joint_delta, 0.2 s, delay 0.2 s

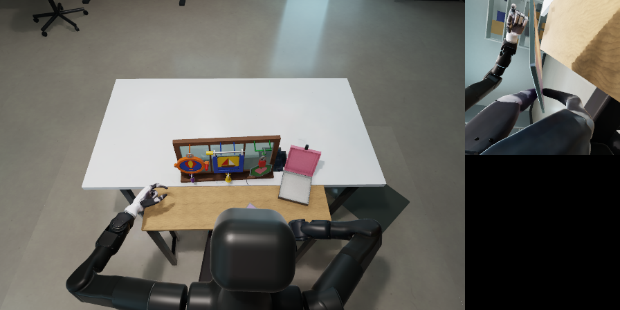R joints -59 -50 89 -28 135 7 -39, 310 -47 59, 7 99 -13, 25 -14 -96, 2, tips 1 96 165, 2 125 177, -12 97 120, -32 101 120, -51 103 118. L joints -14 69 -31 3 -63 -9 -10, 424 324 154, 14 -99 -1, 98 14 -12, 25, tips -13 110 155, -14 159 161, 5 116 106, 20 117 104, 41 119 104. Camera -81 41 1200, 56 1 -83, 3 -100 1

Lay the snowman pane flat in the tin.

R444434518461378541463498 L500500500500500500500506t500500500i500500500m500500500
